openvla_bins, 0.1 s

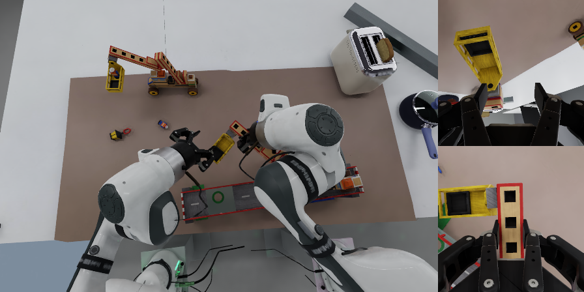R 87 -35 658, -25 0 97, 69 -70 18, 32. L -45 -17 638, 42 -35 84, -69 -72 5, 64. Camera 934, 1 -23 -97

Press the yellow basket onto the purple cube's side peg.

126 132 128 126 129 124 0 118 126 130 123 122 131 187
